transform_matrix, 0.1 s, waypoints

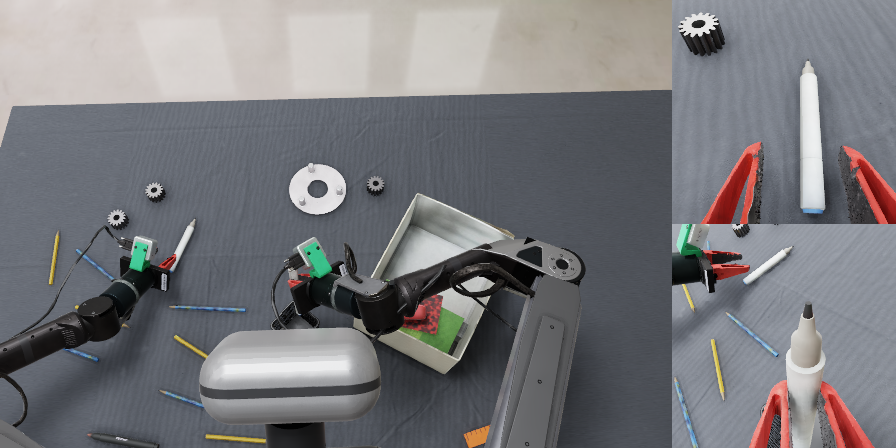R 377 11 225, 48 58 -66, 56 -78 -28, 16. L 514 316 54, 76 -30 -57, -36 -93 0, 39. Camera 27 -46 1208, 43 -2 -90, -5 -100 0
right matrix: 0.679 0.560 0.475 0.377 0.238 -0.779 0.580 0.011 0.695 -0.281 -0.662 0.225; gripper: 0.016
left matrix: 0.536 -0.363 0.762 0.514 -0.208 -0.932 -0.297 0.316 0.818 0.000 -0.575 0.054; gripper: 0.039

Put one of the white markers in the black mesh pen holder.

right matrix: 0.493 0.718 0.491 0.355 0.326 -0.676 0.661 0.022 0.806 -0.166 -0.568 0.238; gripper: 0.000
left matrix: 0.537 -0.355 0.766 0.514 -0.197 -0.935 -0.295 0.316 0.820 0.008 -0.572 0.053
